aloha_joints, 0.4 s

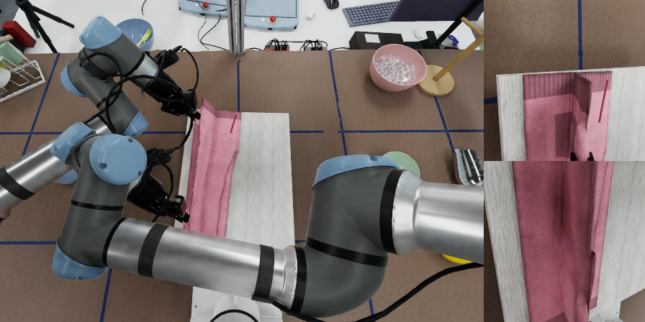R joints 18 -1 47 -130 113 73, 263 140 170, -36 -49 -79, -3 -85 53, 12. L joints -51 -133 -68 -137 -148 -71, 571 126 172, -17 -53 -83, -3 -84 54, 12. Camera 193 -18 797, 34 0 -94, -1 -100 0
[-0.895, -2.313, -1.194, -2.398, -2.585, -1.233, 0.13, 0.307, -0.025, 0.814, -2.264, 1.977, 1.274, 0.13]

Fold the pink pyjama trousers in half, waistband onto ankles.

[-0.877, -2.301, -1.061, -2.627, -2.573, -1.303, 0.58, 0.289, 0.086, 0.512, -2.110, 1.963, 1.287, 0.58]
